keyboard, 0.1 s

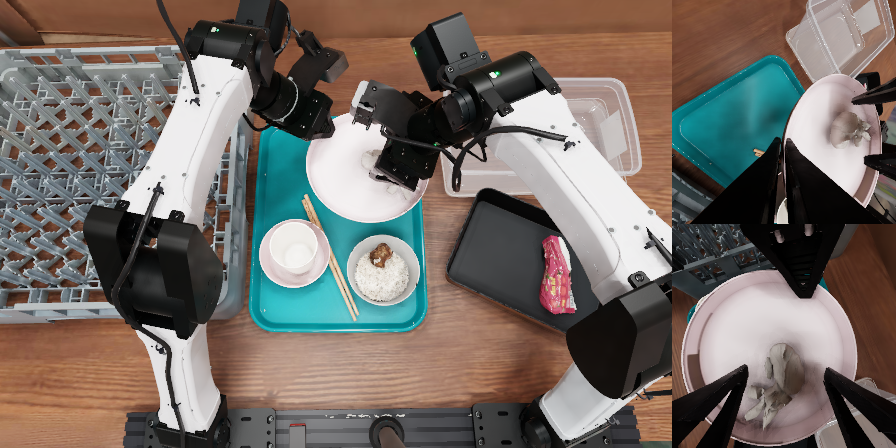R 58 595 318, -46 87 17, 34 -1 94, 71. L -29 614 372, 54 84 9, 71 -39 -59, 5. Camera 788, -2 94 33, 100 2 0

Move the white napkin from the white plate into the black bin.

R> f3 L> x5
